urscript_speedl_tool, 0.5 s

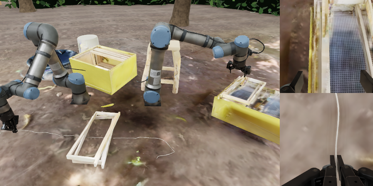R -806 811 814, 0 100 1, 6 -1 100, 6. L 695 554 1111, 35 87 35, 71 -1 -70, 88. Camera 854, 0 54 84, 100 0 0

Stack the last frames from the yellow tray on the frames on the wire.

speedl(in_tool([0.000, 0.000, 0.000, 0.00, 0.00, 0.00]), a=5) # right
rq_move(255) # right
speedl(in_tool([0.046, -0.037, 0.157, -0.03, -0.94, -0.02]), a=5) # left
rq_move(29) # left
